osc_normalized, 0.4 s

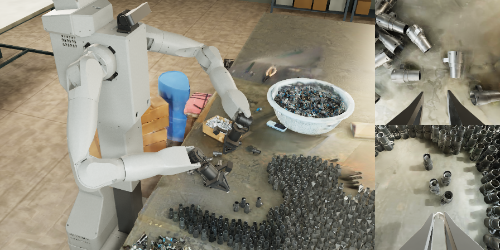R 617 -188 101, 69 10 -72, 14 -99 -1, 14. L 526 117 64, -38 -7 -92, -16 99 -1, 30. Camera 899 -1446 1310, -29 77 -56, 94 35 0

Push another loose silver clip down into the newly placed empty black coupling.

[0.060, -0.011, -0.002, 0.004, -0.005, -0.003, 0.77, -0.071, 0.141, -0.042, 0.013, 0.082, 0.065, 0.29]
